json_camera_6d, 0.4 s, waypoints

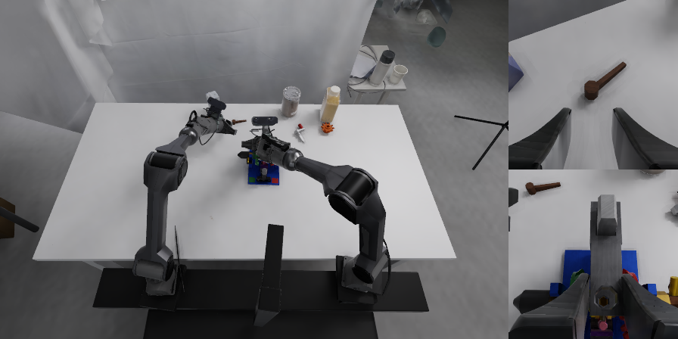R 40 -95 979, 2 -17 99, 100 3 -1, 24. L -114 -193 1137, 37 -23 90, 86 44 -24, 29. Camera 927, 2 -52 -85
{"right": {"position": [0.040, -0.095, 0.979], "rotation": [0.032, -0.985, -0.169, 0.999, 0.034, -0.010], "gripper": 0.024}, "left": {"position": [-0.114, -0.193, 1.137], "rotation": [0.340, -0.868, -0.361, 0.865, 0.439, -0.243], "gripper": 0.029}}

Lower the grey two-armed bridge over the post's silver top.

{"right": {"position": [0.040, -0.094, 0.980], "rotation": [0.034, -0.985, -0.169, 0.999, 0.036, -0.009], "gripper": 0.039}, "left": {"position": [-0.114, -0.193, 1.137], "rotation": [0.339, -0.868, -0.361, 0.865, 0.439, -0.243], "gripper": 0.028}}
